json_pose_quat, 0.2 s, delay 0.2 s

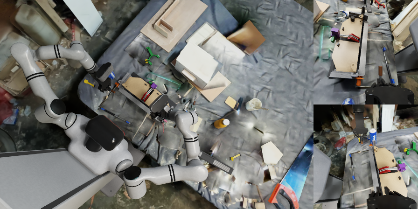R 302 -83 201, -8 50 -86, 99 -6 -12, 19. L 238 200 149, -11 -41 -90, -98 -9 15, 5. Camera 179 -200 1321, 14 11 -98, 63 -78 0
{"right": {"position": [0.302, -0.083, 0.201], "rotation": [0.219, -0.712, -0.651, -0.145], "gripper": 0.019}, "left": {"position": [0.238, 0.200, 0.149], "rotation": [0.195, 0.730, -0.648, 0.100], "gripper": 0.005}}

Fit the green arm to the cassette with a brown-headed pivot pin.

{"right": {"position": [0.299, -0.018, 0.198], "rotation": [0.238, -0.726, -0.633, -0.124]}, "left": {"position": [0.261, 0.154, 0.151], "rotation": [0.275, 0.693, -0.654, 0.130], "gripper": 0.000}}
